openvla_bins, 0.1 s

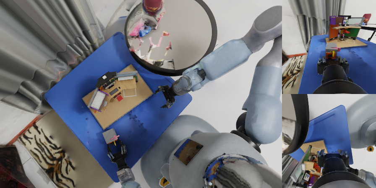R 93 35 1202, -45 33 83, 41 90 -14, 76. L -156 265 1250, -38 -69 62, 90 -43 7, 60. Camera 1304, 0 -15 -99

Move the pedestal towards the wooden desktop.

128 128 128 128 128 128 191 127 126 116 128 128 129 46
